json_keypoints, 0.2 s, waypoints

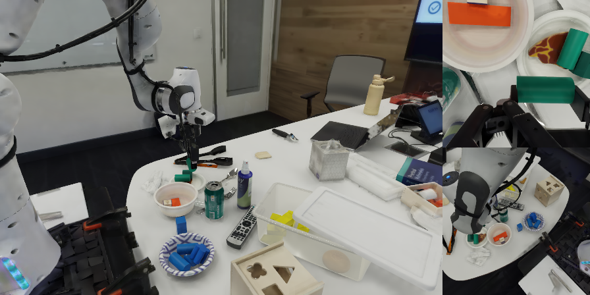R 510 311 127, 0 0 -100, 24 97 0, 60. Camera 142 -521 628, 46 77 -44, 86 -51 -1
{"arm": {"points": [510.1, 310.1, 247.5, 500.3, 271.7, 127.3, 519.2, 349.5, 127.6]}}

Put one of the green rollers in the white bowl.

{"arm": {"points": [457.6, 258.3, 238.6, 455.3, 238.0, 118.7, 458.3, 278.2, 118.6]}}
